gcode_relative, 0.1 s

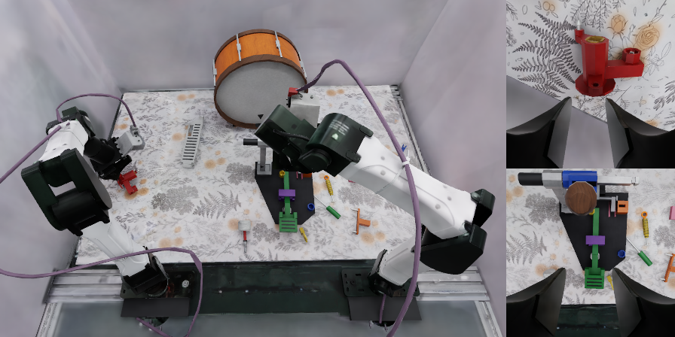R 240 -60 284, 68 0 -73, -3 -100 -2, 49. L 329 479 82, 20 -15 -97, -84 -53 -9, 37. Camera -126 23 853, 51 2 -86, 0 -100 -2

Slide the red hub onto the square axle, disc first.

T1 G91 G1 X0.0 Y0.0 Z0.0 A0.0 B0.0 C0.0 S48.6
T2 G91 G1 X0.2 Y-0.3 Z-1.3 A0.2 B0.1 C0.1 S38.2
